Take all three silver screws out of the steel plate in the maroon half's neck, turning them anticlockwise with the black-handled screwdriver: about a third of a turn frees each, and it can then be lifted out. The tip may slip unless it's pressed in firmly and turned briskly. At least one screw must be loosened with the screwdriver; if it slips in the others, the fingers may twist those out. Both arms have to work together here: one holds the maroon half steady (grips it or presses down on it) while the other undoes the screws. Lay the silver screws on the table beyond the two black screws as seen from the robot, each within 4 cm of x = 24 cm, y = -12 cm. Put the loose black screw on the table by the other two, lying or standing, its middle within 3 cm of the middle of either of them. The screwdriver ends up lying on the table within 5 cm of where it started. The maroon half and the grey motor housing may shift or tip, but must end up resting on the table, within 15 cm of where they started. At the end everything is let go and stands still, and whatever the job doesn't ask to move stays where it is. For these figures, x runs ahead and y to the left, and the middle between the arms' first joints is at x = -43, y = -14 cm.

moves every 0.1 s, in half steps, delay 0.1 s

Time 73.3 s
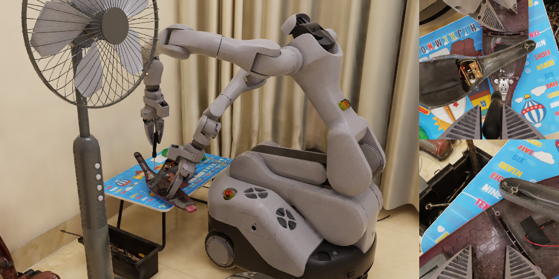C520 R451716671452588497492499600039e547607729 L435668704499599512422507438025e473541638

R505504498 L503500504
R505504498 L503500504
R505504498 L503500504
R505504498 L503500504
R505504498
R505504498
R505504498
R505504498
R505504498
R505504498
R505504498
R505504498 L504504502503500499490
R505504498 L505508503507500499490
R505504498 L503508499
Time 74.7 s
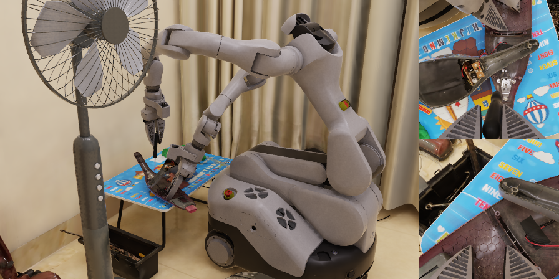C520 R451716671452588497492499600039e547607729 L436669705500599514422509438025e473541637

R505504498 L499504497
R505504498
R505504498
R505504498
R505504498
R505504498
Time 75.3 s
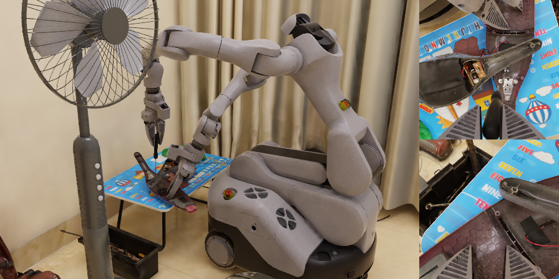C520 R451716671452588497492499600039e547607729 L436670705500599515422509438025e472542635

R505504498
R505504498
R505504498
R505504498
R505504498
R505504498
R505504498
R505504498 L502504496
R505504498 L501508494
R505504498 L500510491
R505504498 L502508492
